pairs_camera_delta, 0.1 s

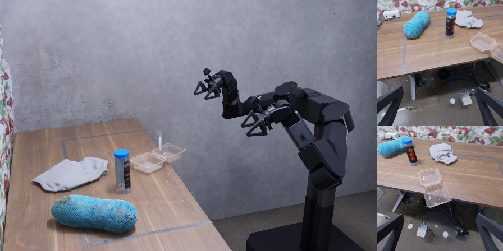R 64 -154 2148, -74 61 -27, -52 -29 80, 99. L 235 15 1698, -86 50 9, -9 -34 94, 99. Base. Camera 888, 0 -94 -34

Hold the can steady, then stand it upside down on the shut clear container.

R: position x=+0 y=+0 z=+0 | L: grip=-1 | base forward=+9 left=+3 turn_left=+0.0
